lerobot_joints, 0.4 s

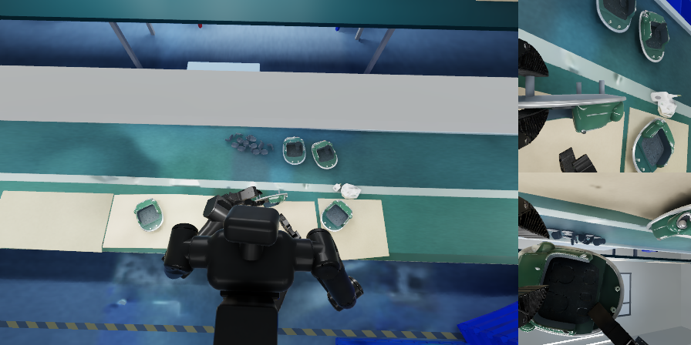R joints 33 -28 23 -81 87 -3 -52, 216 -136 120, 83 56 -3, 1 3 100, 51. L joints 10 20 -34 -130 -34 49 -55, 301 -24 202, 24 -65 -72, -96 -29 -6, 35. Camera -33 -22 1506, 34 1 -94, 3 -100 0
{"right_j1.pos": 32.6, "right_j2.pos": -27.5, "right_j3.pos": 23.2, "right_j4.pos": -81.3, "right_j5.pos": 86.6, "right_j6.pos": -3.3, "right_j7.pos": -52.3, "right_grip.pos": 48, "left_j1.pos": 9.6, "left_j2.pos": 19.6, "left_j3.pos": -33.8, "left_j4.pos": -129.5, "left_j5.pos": -33.8, "left_j6.pos": 48.8, "left_j7.pos": -55.5, "left_grip.pos": 33}

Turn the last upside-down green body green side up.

{"right_j1.pos": 31.8, "right_j2.pos": -27.1, "right_j3.pos": 23.5, "right_j4.pos": -81.2, "right_j5.pos": 86.7, "right_j6.pos": -3.4, "right_j7.pos": -51.5, "right_grip.pos": 47, "left_j1.pos": 9.1, "left_j2.pos": 20.5, "left_j3.pos": -34.3, "left_j4.pos": -129.7, "left_j5.pos": -32.2, "left_j6.pos": 49.6, "left_j7.pos": -54.2, "left_grip.pos": 0}
